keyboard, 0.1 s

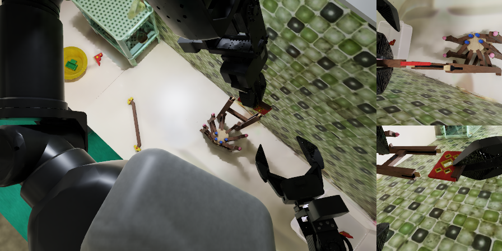R 241 537 48, -13 41 90, 96 -17 21, 92. L 170 476 133, 45 84 -31, 52 4 85, 10. Camera 851, 0 99 15, 100 0 0

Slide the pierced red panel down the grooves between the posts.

R> a6 f4 w2 k2 q3 l7 L> d1 f3 w2 i1 j1 x10
